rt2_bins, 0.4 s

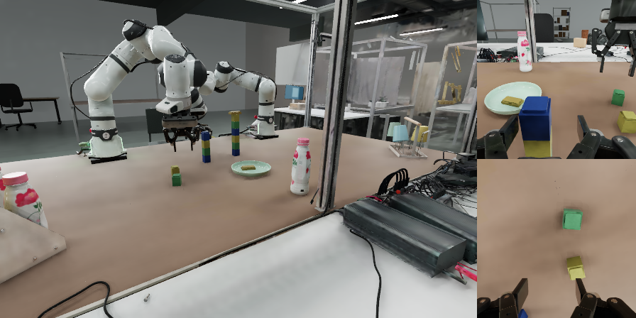R 489 -282 130, -20 9 -97, -35 -94 -1, 64. L 324 -122 128, 96 -3 -27, -3 -100 2, 76. Camera 1441 -610 386, -81 51 -29, 53 85 0

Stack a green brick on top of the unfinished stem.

0 148 104 109 127 130 114 70 128 127 129 128 129 128 34
